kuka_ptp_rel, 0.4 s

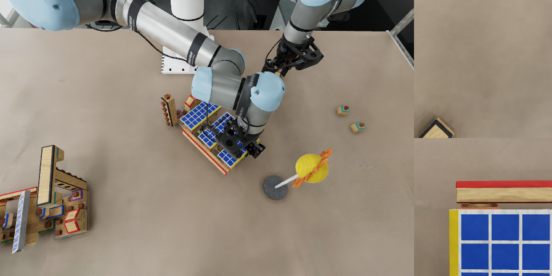R joints 31 -7 32 -75 111 116, 548 164 87, -2 2 -100, -76 -65 1, 77. L joints -29 -92 -129 -90 -110 -91, 297 324 153, 0 0 -100, 39 -92 0, 77. Camera 800 5 697, -43 7 -90, 6 100 5

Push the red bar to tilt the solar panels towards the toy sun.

R: PTP_REL {A1 2.29, A2 -13.37, A3 20.59, A4 -0.46, A5 5.71, A6 -19.21}
R: GRIP(26.9)
L: PTP_REL {A1 2.53, A2 -12.50, A3 4.87, A4 6.58, A5 1.60, A6 -23.19}
L: GRIP(49.2)
